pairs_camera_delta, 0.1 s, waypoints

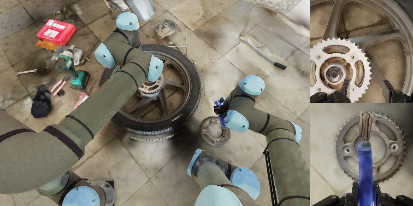R 347 60 870, 2 40 92, -100 -3 4, 24. L -90 -140 851, 1 44 90, -90 39 -18, 52. Camera 926, -2 -40 -92

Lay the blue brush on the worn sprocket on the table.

R: position x=-20 y=+53 z=+2 rotation rx=-0.1 ry=+0.0 rz=-0.2 grip=-24 | L: position x=+0 y=+0 z=+0 rotation rx=+0.2 ry=+0.0 rz=-0.1 grip=+1
